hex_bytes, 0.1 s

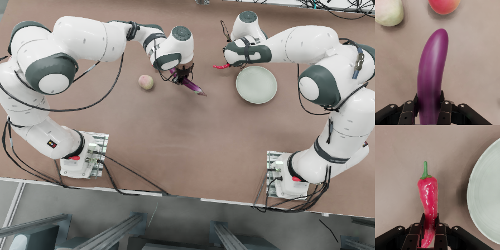R 241 1079 643, -1 100 2, 62 2 -78, 18. L -13 1018 513, -1 100 0, 65 1 76, 34. Camera 1136, 1 96 26, 100 -1 0

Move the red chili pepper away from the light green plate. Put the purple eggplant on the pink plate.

7997E47F780D7F97E2FF48A67B37D9800800800FFF
